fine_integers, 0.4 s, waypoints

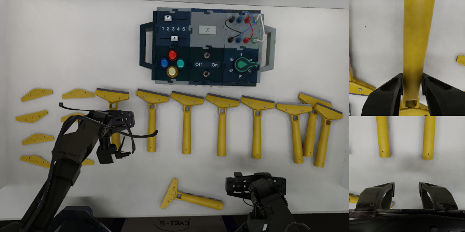R 192 -214 113, -1 0 -100, -2 -100 0, 44. L 357 184 60, 1 -1 -100, -9 100 -1, 22. Camera 431 -9 875, -8 1 -100, 0 -100 -1
19235,-21391,11291,-31370,244,201,4377,35707,18352,6024,-1368,31252,-142,2233

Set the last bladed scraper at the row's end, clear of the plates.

19253,-21383,11302,-31364,233,184,4434,35840,18321,3374,-43,31375,-141,1230
